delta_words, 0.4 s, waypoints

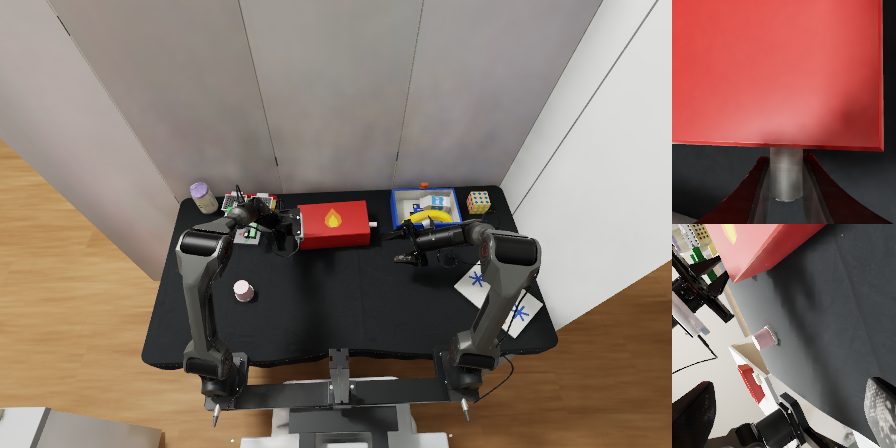R 141 904 514, -89 45 5, 40 84 -35, 80. L -167 983 629, 36 89 27, 8 26 -96, 16. Camera 1042, -2 83 55, 100 3 0

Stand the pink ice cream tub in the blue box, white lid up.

R right 0 tipaway 0 open 1 L right 0 tipaway 0 open 23
